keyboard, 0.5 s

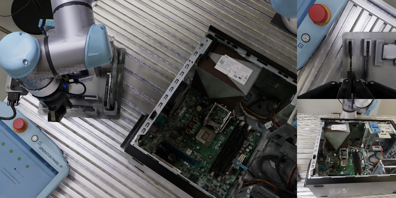R -207 892 267, 6 100 0, 7 0 100, 3. Camera 951, 0 95 30, 100 0 0

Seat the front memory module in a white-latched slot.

> a2 r12 s1 x2
